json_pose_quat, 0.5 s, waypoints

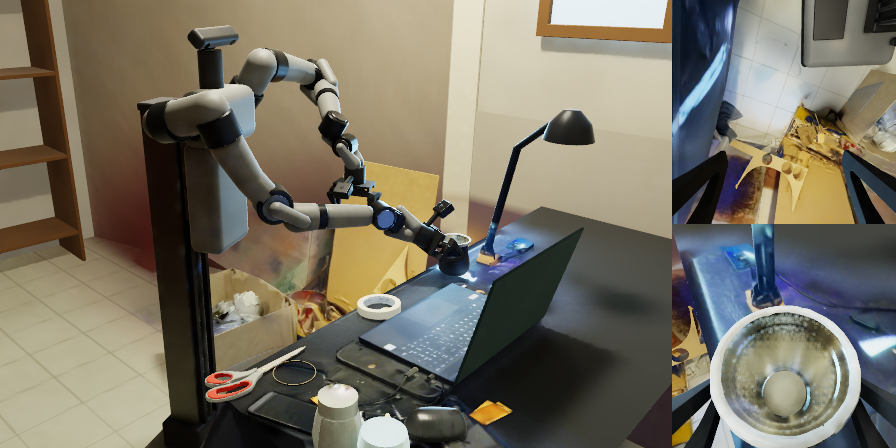R 566 212 67, 66 56 -50, 65 -76 0, 89. L 301 170 151, -1 -2 -100, -100 3 1, 89. Camera 821 -1388 722, -32 88 -34, 94 34 0
{"right": {"position": [0.566, 0.212, 0.067], "rotation": [0.171, -0.814, -0.298, -0.468], "gripper": 0.089}, "left": {"position": [0.301, 0.170, 0.151], "rotation": [0.008, 0.698, -0.716, 0.003], "gripper": 0.089}}

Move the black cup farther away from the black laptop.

{"right": {"position": [0.557, 0.196, 0.068], "rotation": [0.171, -0.816, -0.297, -0.466], "gripper": 0.090}, "left": {"position": [0.298, 0.169, 0.150]}}
